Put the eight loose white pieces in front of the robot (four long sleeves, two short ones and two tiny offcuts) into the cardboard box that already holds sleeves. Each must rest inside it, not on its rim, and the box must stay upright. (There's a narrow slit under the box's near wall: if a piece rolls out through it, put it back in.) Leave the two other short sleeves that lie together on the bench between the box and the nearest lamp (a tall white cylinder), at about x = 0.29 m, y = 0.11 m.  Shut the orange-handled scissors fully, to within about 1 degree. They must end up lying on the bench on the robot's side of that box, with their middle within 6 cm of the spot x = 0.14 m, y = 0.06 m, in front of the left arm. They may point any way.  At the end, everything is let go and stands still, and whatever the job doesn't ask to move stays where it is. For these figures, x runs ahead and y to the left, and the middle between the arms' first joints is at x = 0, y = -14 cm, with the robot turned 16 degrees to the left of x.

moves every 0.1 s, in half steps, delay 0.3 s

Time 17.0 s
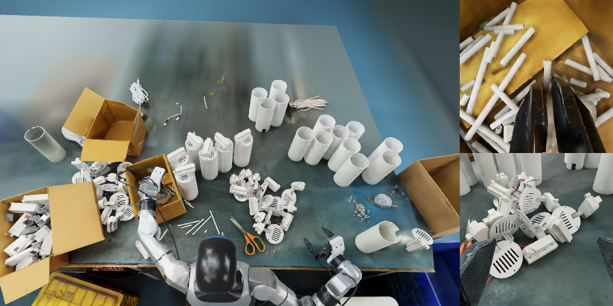C557 R587733315455528585589505545083e573740250 L425769375509587548596505474005e433722313

L494498500
hold
hold
hold
L502500500500500500518
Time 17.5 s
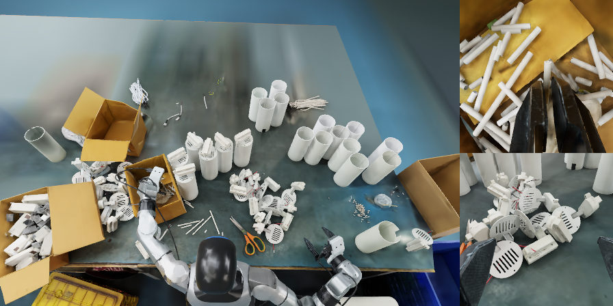C557 R587733315455528585589505545083e573740250 L424768375507587548596506474005e433722313

L500500500500500500518
L502500500500500500513
hold
hold
hold
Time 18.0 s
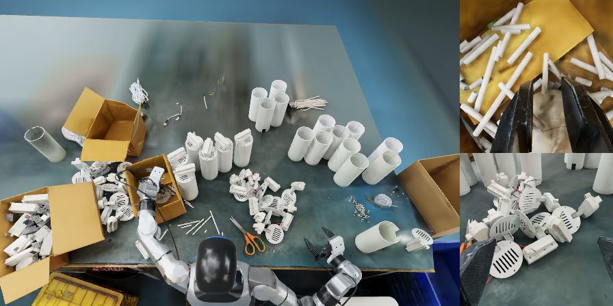C557 R587733315455528585589505545083e573740250 L424768375507587549596507474020e433722313

hold
L511458489506512496500
L525418481510526493500
L538396464512536493500
L542404452512540499500
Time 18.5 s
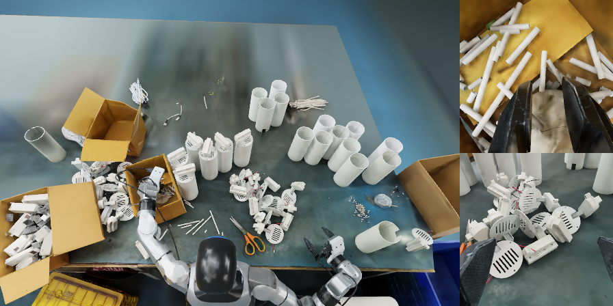C557 R587733315455528585589505545083e573740250 L424767375508587549596507473021e432721312

L537418440512540503500
L541428438512542507500
L549444441513542511500
L551454445513540515500
L554462453515538519500
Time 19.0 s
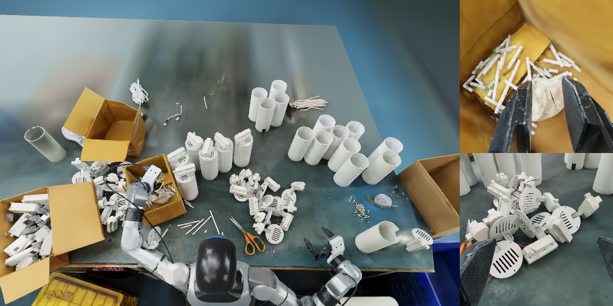C557 R587733315455528585589505545083e573740250 L428744366522580556588509453021e424712300

L554460459519536521500
L550462461519534523500
L550462463521532523500
L546460466523530523500
L546460466523530523500
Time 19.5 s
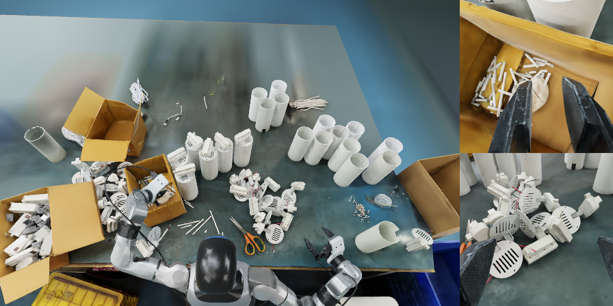C557 R587733315455528585589505545083e573740250 L437733355529576558570525433021e420710288

L546460468523528525500
L546460468523528525500
L542462468525526525500
L536464468525524525500
L525480481517516517500
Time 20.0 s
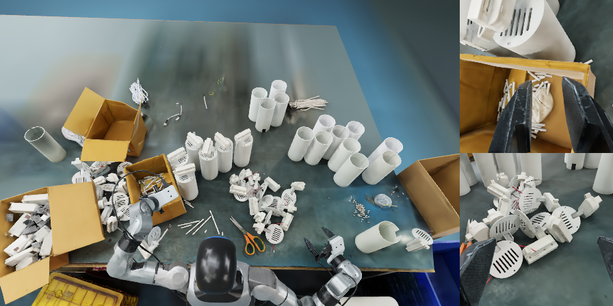C557 R587733315455528585589505545083e573740250 L447724347531569565549547426021e419711282

L512492493507508510500
hold
hold
hold
hold
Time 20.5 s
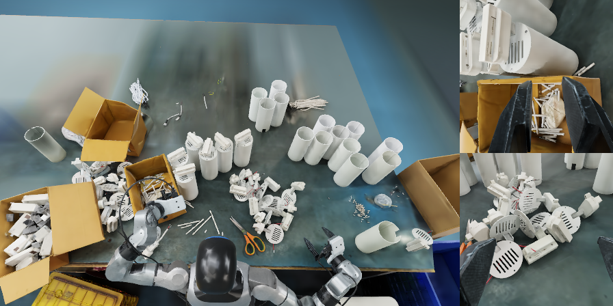C557 R587733315455528585589505545083e573740250 L453718342532564569533561428021e418711280

hold
hold
hold
hold
hold
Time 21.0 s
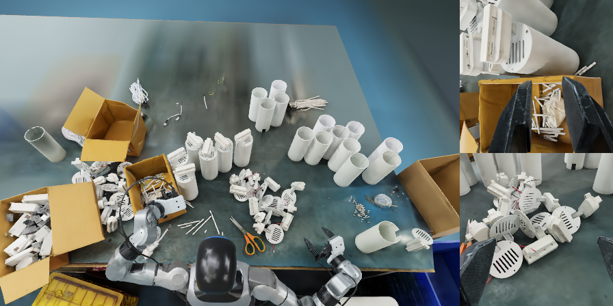C557 R587733315455528585589505545083e573740250 L453718343532564570532562428021e418711281

L504504502500502502500e500498504
L517510509496510508500e505494516
L537520520493522516500e510486534
L554534527489534523500e517482551
L564554531486544531500e523484563
L574572528482552537500e532486574
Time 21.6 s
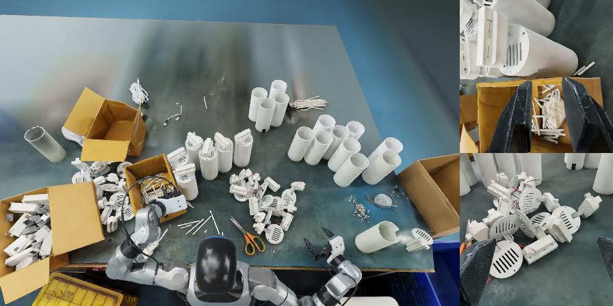C557 R587733315455528585589505545083e573740250 L455719344533566567527562426021e419710283

L579588522480560543500e542490582
L579604510476566545500e551498585
L572618496477570549500e558508583
L561622483477572551500e564516577
L549620471479572549500e566522567
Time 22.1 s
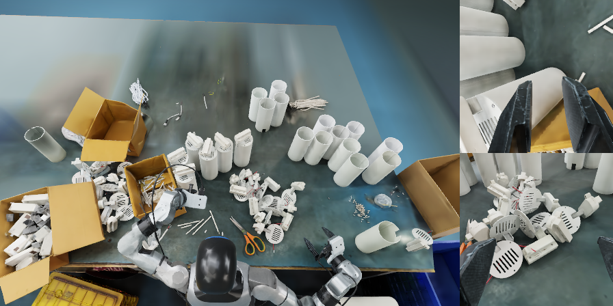C557 R587733315455528585589505545083e573740250 L472734351535584542479551416021e427707299

L534612466480568547500e565526557
L520600463482562543500e560526545
L510580465486554537500e552524533
L503558474489542529500e539520522
L499534484495526516500e523512511
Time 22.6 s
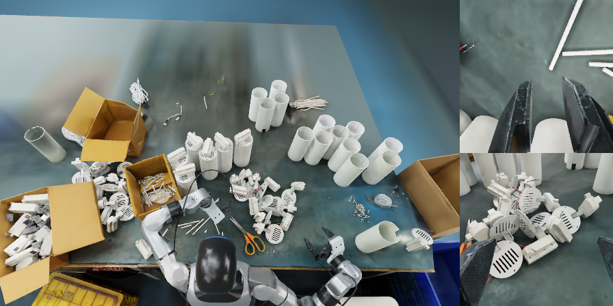C557 R587733315455528585589505545083e573740250 L488761346514599508422516439021e441711316

L496512494498512508500e508502504
L496498498
L498496500
L500494500
L500494500
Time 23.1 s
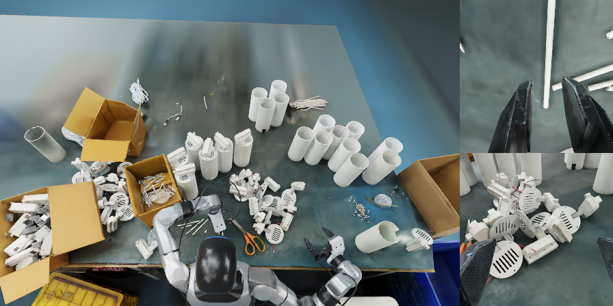C557 R587733315455528585589505545083e573740250 L490772341499600500408500460021e449716321

L500494498
L500494498
L500494500
hold
hold
hold
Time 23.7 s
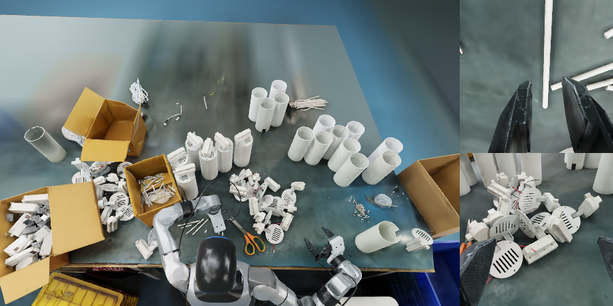C557 R587733315455528585589505545083e573740250 L489772341499600501408499461021e449716321

hold
hold
L500510502
L498520506
L498524506
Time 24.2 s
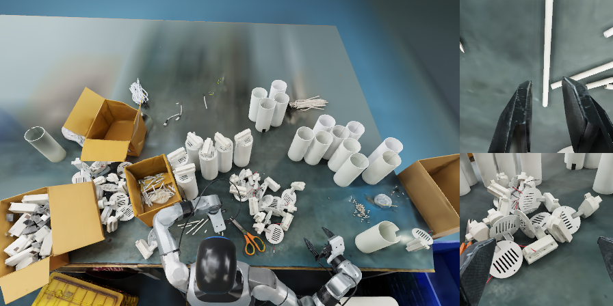C557 R587733315455528585589505545083e573740250 L489772341499600500408499461021e449715321

L498524504
L500522502
L500520500
L500518500
L500516502
L502512500500502500479
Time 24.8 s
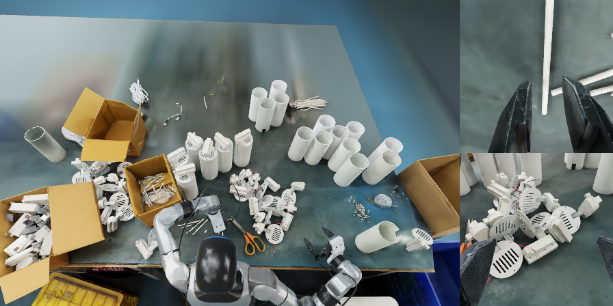C557 R587733315455528585589505545083e573740250 L489775342499600500408499460021e449717321

L500508502500500500479
L500506502500500500492
L500506500
L500506500
L502506498
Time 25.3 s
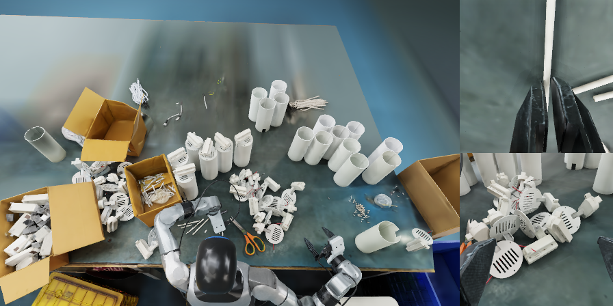C557 R587733315455528585589505545083e573740250 L489777342499600500408499460004e449718321

L500482498
L500456498
L500444494500484496497
L501444490499468490497e483458483
L495452486497456488497e479458479
L489456483497454490497
L485462481495452490497
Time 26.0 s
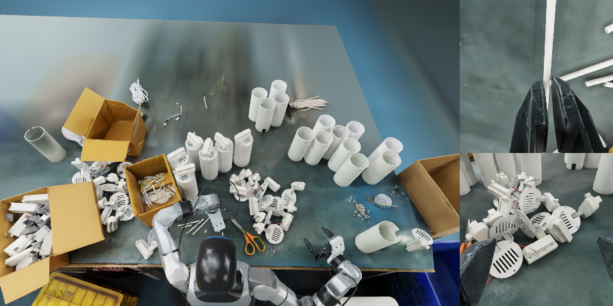C557 R587733315455528585589505545083e573740250 L488771342500600501410500456004e448714320

L483460481498452492497
L483460483500452492497
L481460483502452492497
L477462485502452492497
L473462487504452494497
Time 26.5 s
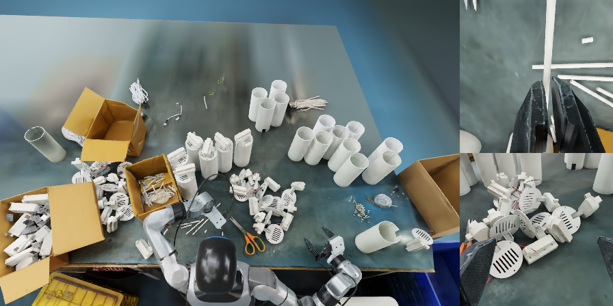C557 R587733315455528585589505545083e573740250 L484761339506600502432505427004e442707315

L469464488506452494497
L465464490506452496497
L461466490506452496497
L460466492506452496497
L456466494506452496497
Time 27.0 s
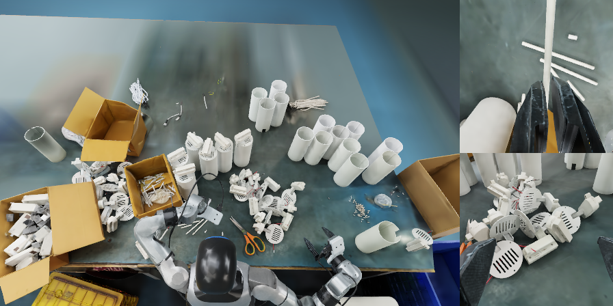C557 R587733315455528585589505545083e573740250 L477752336509599508463511408004e437702309

L452464497506452494497
L450464499508452492497
L448464499508454492497
L448464499507454490497
L448462503507454486497
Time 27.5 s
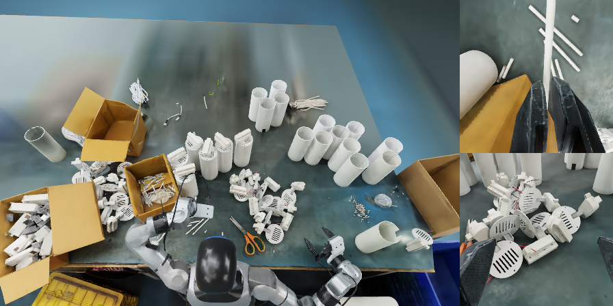C557 R587733315455528585589505545083e573740250 L467744334508598517499517401004e432700301

L446464507507456482497
L445464513509456479497
L445462519513458479497
L445460521513460477497
L445458523513462475497
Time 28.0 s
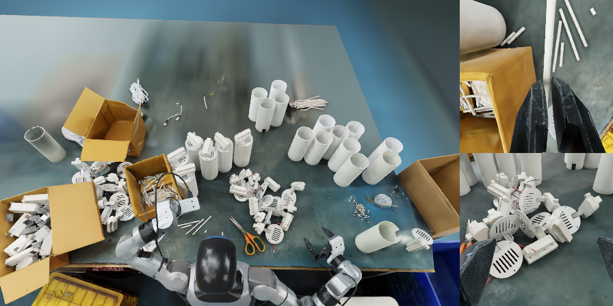C557 R587733315455528585589505545083e573740250 L456736333513596527534521408004e426700293

L443456525513464473497
L441456527514464471497
L439454527516466469497
L437454523516468469497
L435454521516468469497
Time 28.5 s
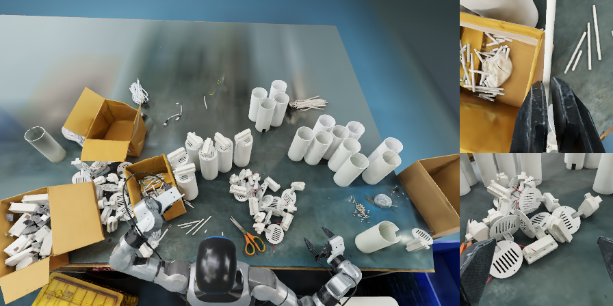C557 R587733315455528585589505545083e573740250 L445727337522589541563519425004e422704286

L457470514511480481497
L478486509506490494497
L494496504
L498498504
hold
